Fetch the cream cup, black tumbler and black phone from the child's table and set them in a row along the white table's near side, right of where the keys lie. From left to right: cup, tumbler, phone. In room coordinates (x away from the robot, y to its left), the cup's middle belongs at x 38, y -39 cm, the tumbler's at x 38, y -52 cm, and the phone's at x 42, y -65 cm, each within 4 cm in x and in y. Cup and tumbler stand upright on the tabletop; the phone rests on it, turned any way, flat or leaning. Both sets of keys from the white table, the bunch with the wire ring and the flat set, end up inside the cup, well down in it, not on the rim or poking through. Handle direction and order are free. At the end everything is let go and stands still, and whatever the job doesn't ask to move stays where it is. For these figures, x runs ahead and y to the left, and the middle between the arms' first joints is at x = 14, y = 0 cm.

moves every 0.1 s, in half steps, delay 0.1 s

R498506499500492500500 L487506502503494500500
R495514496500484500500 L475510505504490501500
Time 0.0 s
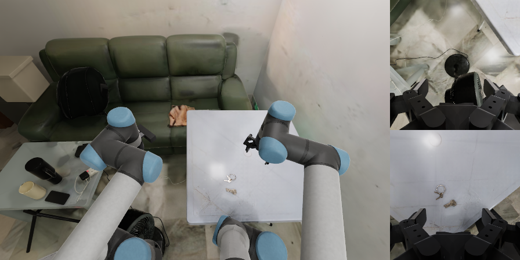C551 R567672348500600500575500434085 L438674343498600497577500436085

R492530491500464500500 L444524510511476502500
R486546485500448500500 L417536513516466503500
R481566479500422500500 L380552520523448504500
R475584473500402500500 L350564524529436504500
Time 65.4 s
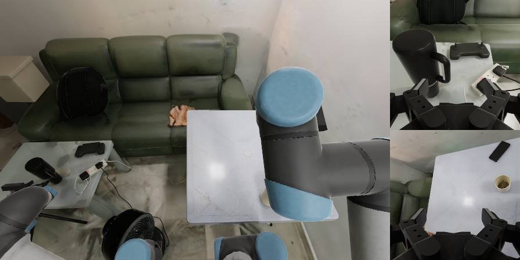C551 R552596332533580550512549414085 L265752356494556583600500508085

L474510491
L485506493
L491504495
L494502495
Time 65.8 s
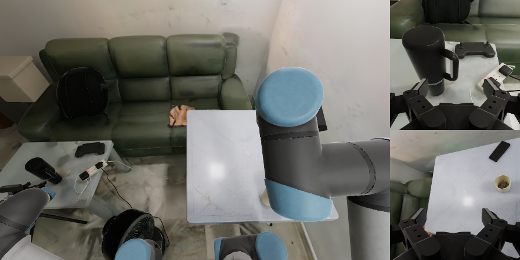C551 R552596332533580550512549414085 L262753355492556582600500509085

L495502496
L497502497
hold
hold
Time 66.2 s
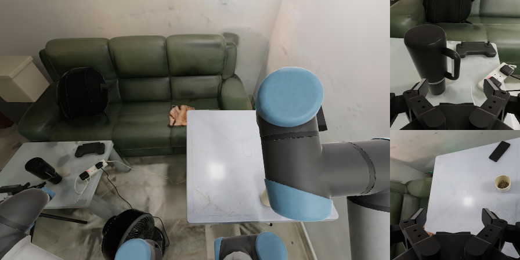C551 R552596332533580550512549414085 L261754355492556582599500510085

hold
hold
L500506506500500500460
L500512513500500500460
L499524526500500500460
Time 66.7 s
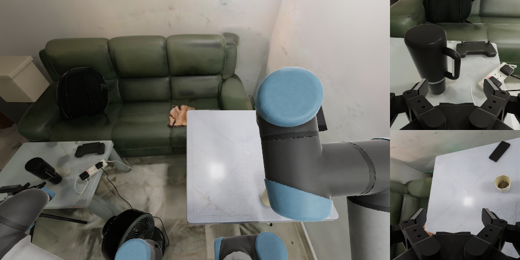C551 R552596332533580550512549414085 L261754355492556582599499510084

L498536536502500501460
L498548551502502501464
L497558561502502501478
L497560561502502501488
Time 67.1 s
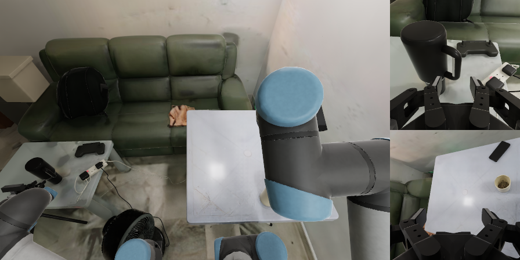C551 R552596332533580550512549414085 L261759359492556582599499510043

L499558560500500500490
L499548550
L500538543
L501524530
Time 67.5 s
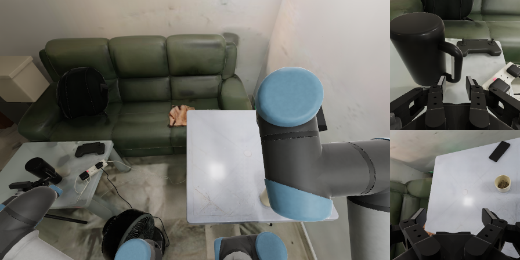C551 R552596332533580550512549414085 L260766365492556582599499510033

L501514520
L501506514
L502502510
L502500507
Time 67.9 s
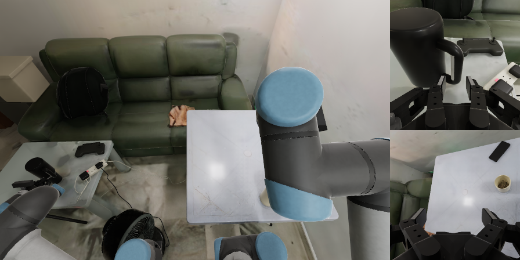C551 R552596332533580550512549414085 L260768367492556582599499510033

L502500504
hold
hold
hold
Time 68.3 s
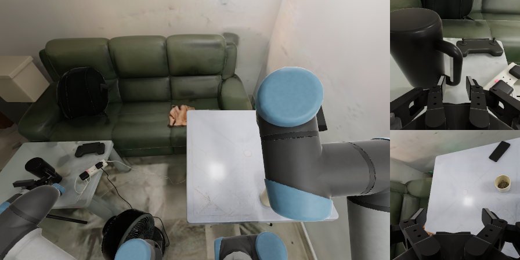C551 R552596332533580550512549414085 L260768368492556582599499510033

hold
L499502510
L497504521
L496508541
L494510556
L494508556
L494506553
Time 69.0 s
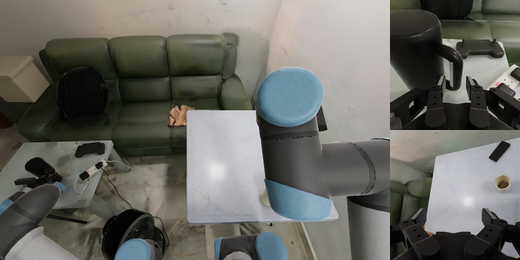C551 R552596332533580550512549414085 L260768373492556582599500510033

L497504537
L498504524
L500504513
L499504507
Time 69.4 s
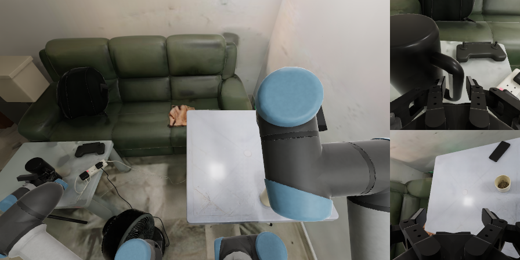C551 R552596332533580550512549414085 L259768377492556582599500510033

L500502503500500500467
L500502500500500500467
L500502500500500500467
L500502500500500500468
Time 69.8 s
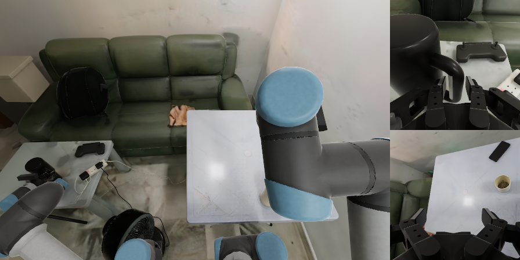C551 R552596332533580550512549414085 L259769377492556582599500510021

L500502500500500500479
L500502500500500500479
L500502500500500500479
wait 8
L505488497
L508474494
L520444489
L532414485500502500490
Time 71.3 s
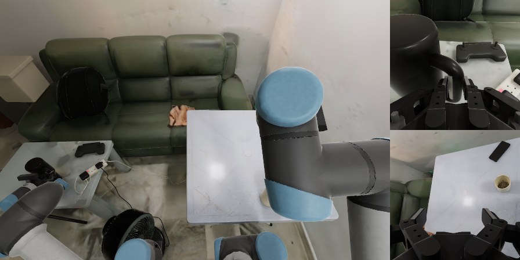C551 R552596332533580550512549414085 L260768377492556582599499510021

L559382487500508500490
L584358488502512501490
L626348498502520501490
L659346505503526503490
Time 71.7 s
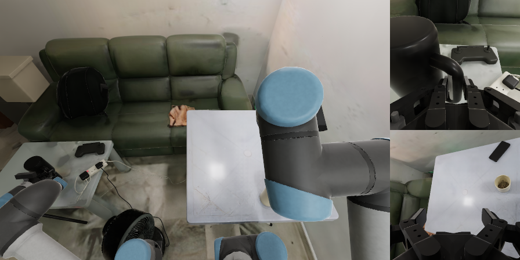C551 R552596332533580550512549414085 L268756375495557582600499507021

L688346512503532503490
L704348515503536503490
L713350517503536503490
L717350518502538501490
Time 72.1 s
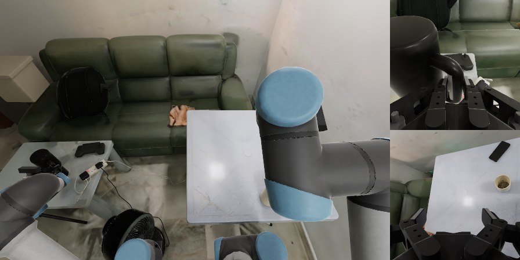C551 R552596332533580550512549414085 L290740377506557582600499494021

L718352517502538501490
L719352515502538501490
L721354516503538503490
L722356515503538503490
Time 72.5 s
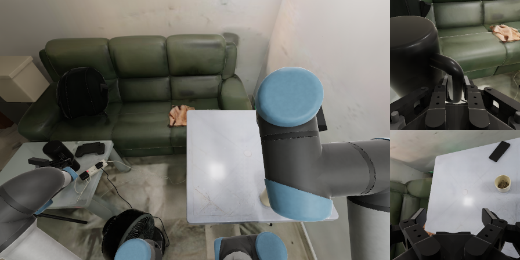C551 R552596332533580550512549414085 L316724379518557580598498479021

L725362515503538503490
L726366513503538503490
L731374511502538501490
L733380511502540501490
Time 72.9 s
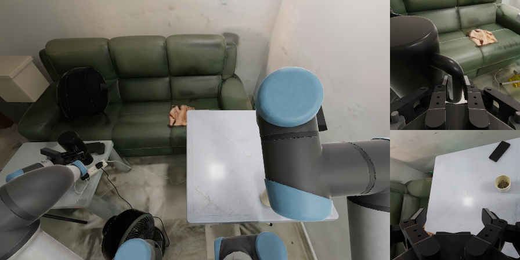C551 R552596332533580550512549414085 L342709381530557577593499464021

L736386508503540500490
L739392508503540500490
L740400507503540500490
L743408506504540501490
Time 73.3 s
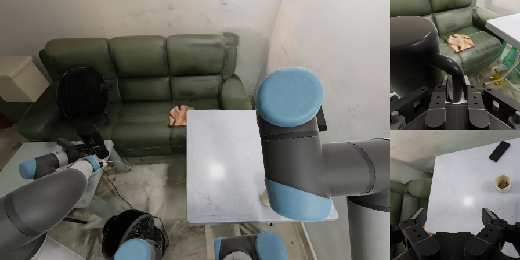C551 R552596332533580550512549414085 L370697383542557571586498449021

L746416503504538501490
L748422503503538500490
L750430502502538501490
L751436500502538501490
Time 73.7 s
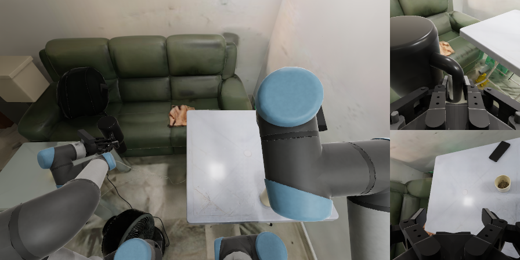C551 R552596332533580550512549414085 L404687385554556562576499435021

L751444500502538501490
L752452499503538500490
L751458497503538500490
L752464496503538500490
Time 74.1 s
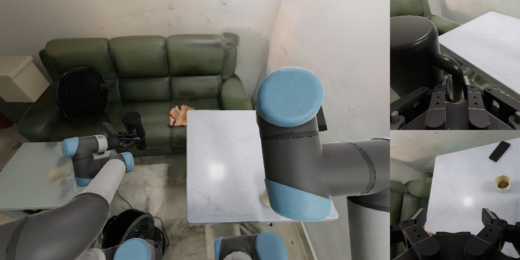C551 R552596332533580550512549414085 L430682385562557554566499425021

L753472494503538500490
L753476494503538500490
L753480494503538500490
L753484494503538500490
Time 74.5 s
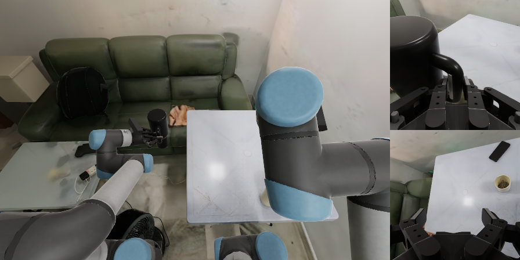C551 R552596332533580550512549414085 L460680385570557543553498416021

L753486494503538500490
L755486496504538498490
L755486496504538498490
L755486496504538498490
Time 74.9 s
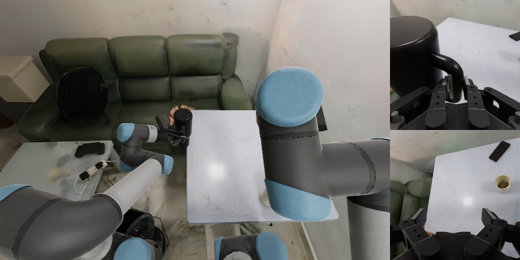C551 R552596332533580550512549414085 L494679385577557530538499407021

L755486496504538498490
L755486496503538500490
L755486496501538498490
L755486496501538498490
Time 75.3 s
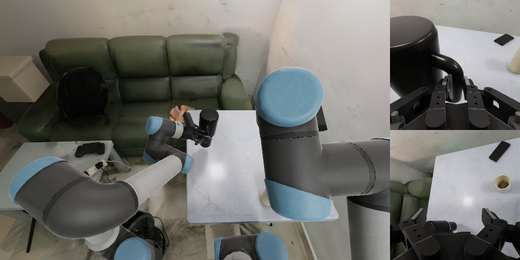C551 R552596332533580550512549414085 L521679385580557520525499403021

L754488490501538498490
L754490487501538498490
L752492474501540498490
L751492466503542497490
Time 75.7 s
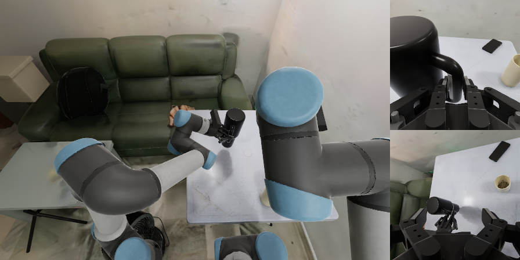C551 R552596332533580550512549414085 L555679384582557505507499400021

L746494445503544497490
L743496427503546497490
L731500401501548498490
L721504379501550498490
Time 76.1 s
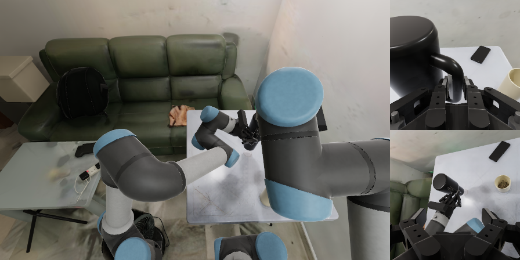C551 R552596332533580550512549414085 L581679378582557492491499400021

L699508349501552498490
L679512327501552498490
L647516302501552498490
L622518285500550497490
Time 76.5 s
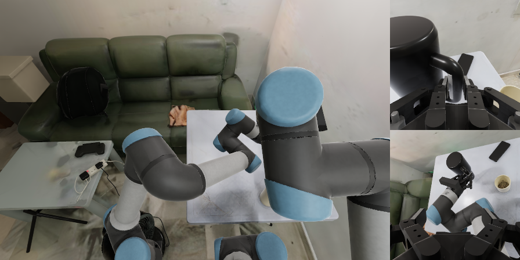C551 R552596332533580550512549414085 L605682360578557475470499405021

L590518279500546497490
L565518278500542497490
L540518297500536497490
L523516314501532498490
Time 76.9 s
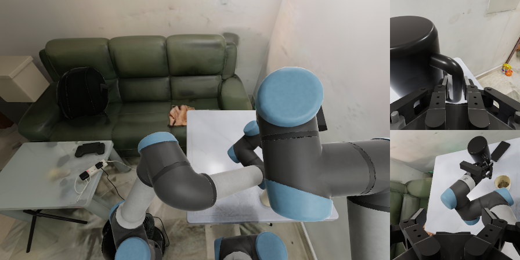C551 R552596332533580550512549414085 L616686334572557461453498412021

L511506353501524496490
L503500386501518496490
L500492426501512496490
L500488455501508496490
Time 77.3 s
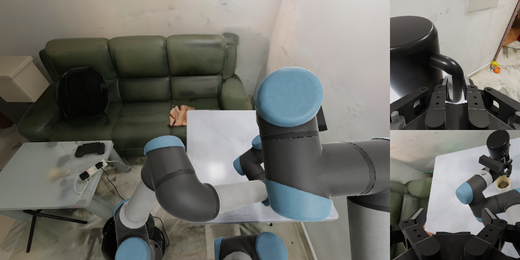C551 R552596332533580550512549414085 L617689317568557454445498416021

L498486475
L498484487
L498482493
L498482496
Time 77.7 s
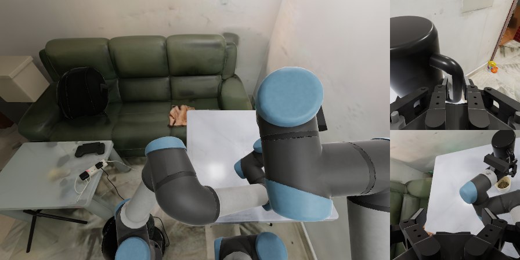C551 R552596332533580550512549414085 L617689314568557453444499417021

L497482497
L498486499
L498492499
hold
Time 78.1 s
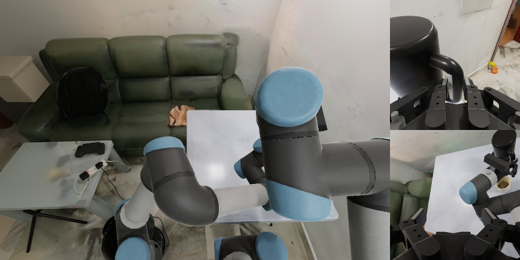C551 R552596332533580550512549414085 L617687314568556453443500418021

hold
hold
L502504501
L502504501
L502504501
L502504501
L502504501
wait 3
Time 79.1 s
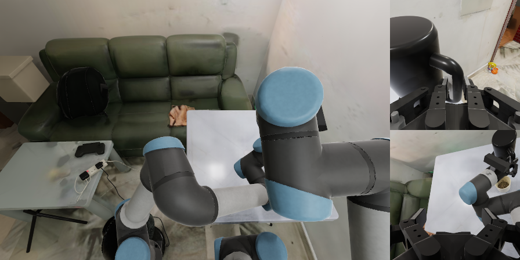C551 R552596332533580550512549414085 L617687314568556453443500418021

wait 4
L497512500
L497524500
L497544500498500499490
L496562502
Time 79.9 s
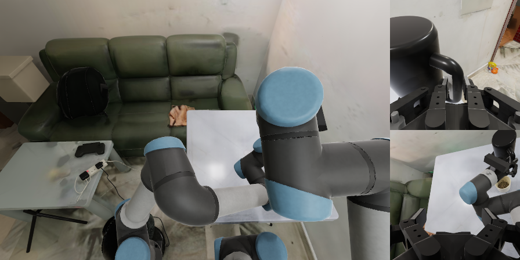C551 R552596332533580550512549414085 L617688314568556453443500418021

L494564500
L494560500
L494550500
L496540502
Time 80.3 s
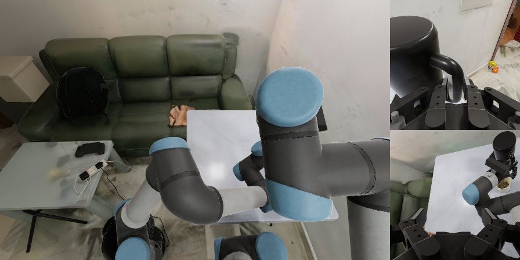C551 R552596332533580550512549414085 L617695314568555453443500418021

L496528502
L496518502
L496510502498500499514
L496506502498500499511
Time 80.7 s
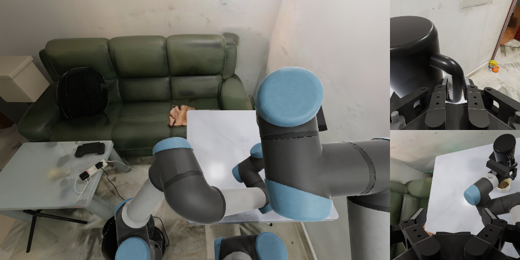C551 R552596332533580550512549414085 L617698314569555452443500418021

L496502502498500499511
L497502500498500499511
L497502500500500500505
hold
